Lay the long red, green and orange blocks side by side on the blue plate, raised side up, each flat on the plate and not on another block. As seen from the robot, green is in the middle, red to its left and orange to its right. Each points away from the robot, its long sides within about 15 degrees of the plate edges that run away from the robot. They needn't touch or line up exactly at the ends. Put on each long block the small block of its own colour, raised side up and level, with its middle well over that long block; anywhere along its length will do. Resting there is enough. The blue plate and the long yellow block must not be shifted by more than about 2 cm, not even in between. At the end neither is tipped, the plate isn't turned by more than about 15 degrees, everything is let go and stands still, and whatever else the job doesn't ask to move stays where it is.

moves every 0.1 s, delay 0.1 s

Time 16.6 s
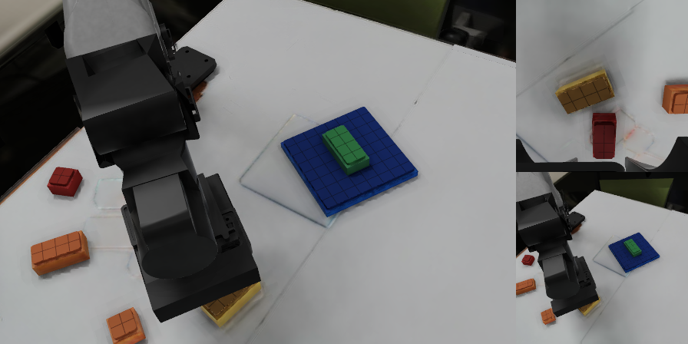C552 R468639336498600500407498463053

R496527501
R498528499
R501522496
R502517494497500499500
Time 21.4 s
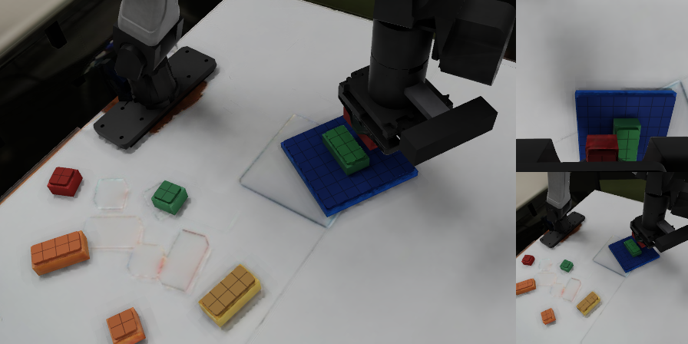C552 R522640373496600500410496456028

R508513502
R505513501
R504512502
R504511502
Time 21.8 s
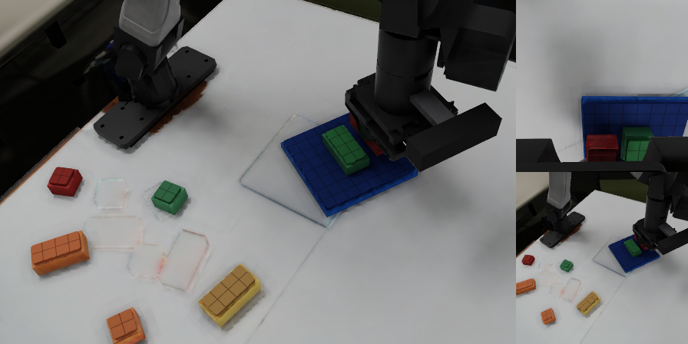C552 R524644373496600499410496457028

R504510501
R504510501
R504508502
R503505502
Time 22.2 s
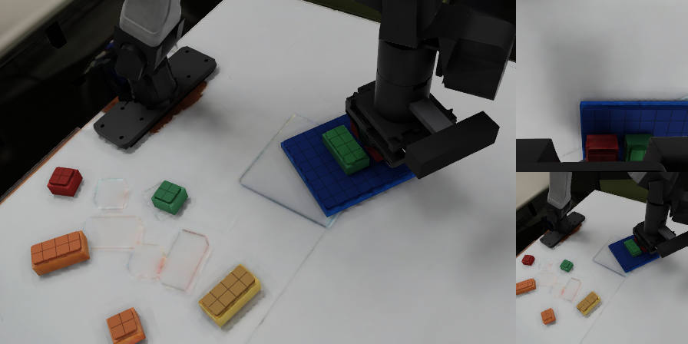C552 R524647373497600499410497457028

R503502502
R503501502
R502501502
R502501502
R502501502
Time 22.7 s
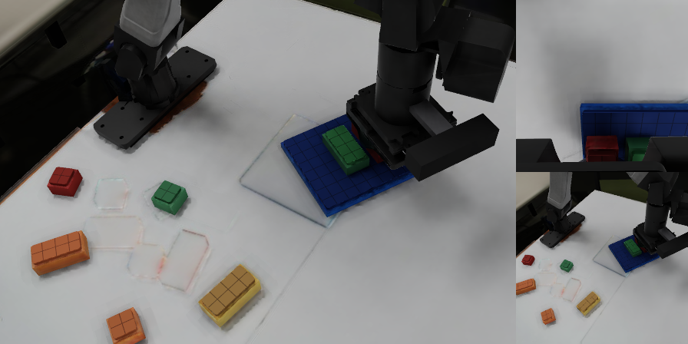C552 R524647373497600499410497457028

R501501502
hold
hold
hold
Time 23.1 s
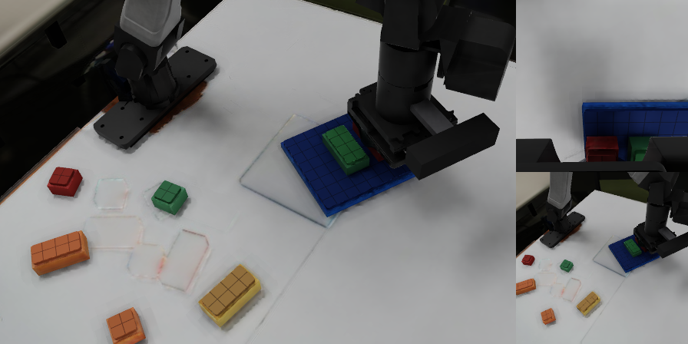C552 R525648374497600499409497458028

hold
R500500499500500500514
R500500499500500500513
R500500500500500500510
hold
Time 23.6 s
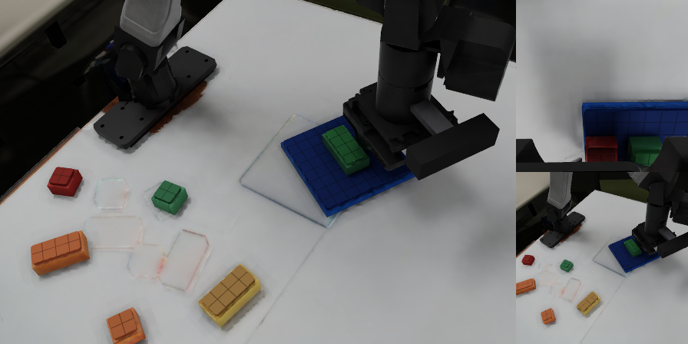C552 R525648374497600499409497458042

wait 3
R500483500
R500466499
R488458495500508500500
R476455490499516499500
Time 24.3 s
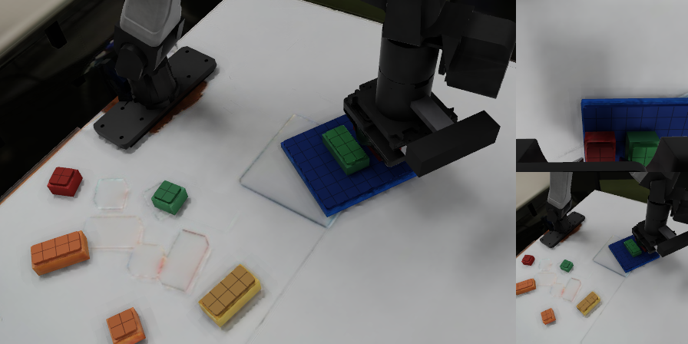C552 R525645374496600500409496458040

R461464488499521499500
R452473486500524500500
R459485491501519501500
R462491492501518501514
